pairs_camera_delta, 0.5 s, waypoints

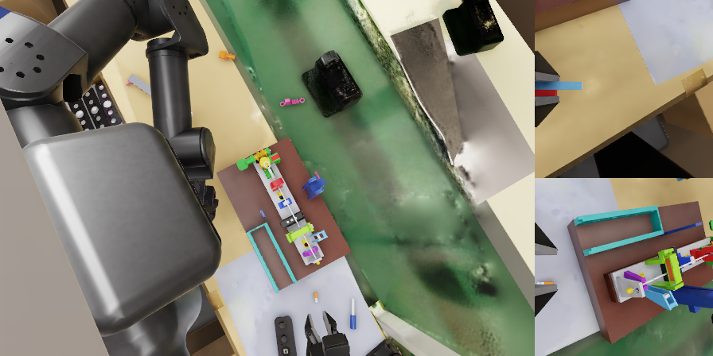R 122 342 766, -12 -44 89, 98 -17 5, 29. L -171 107 889, 2 54 84, -100 3 1, 14. Camera 973, 0 -18 -98

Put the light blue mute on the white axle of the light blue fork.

R: position x=-40 y=-133 z=-25 rotation rx=+8.5 ry=-6.4 rz=-6.5 grip=+1 | L: position x=+74 y=-25 z=-88 rotation rx=-22.2 ry=-0.4 rz=-13.9 grip=-14
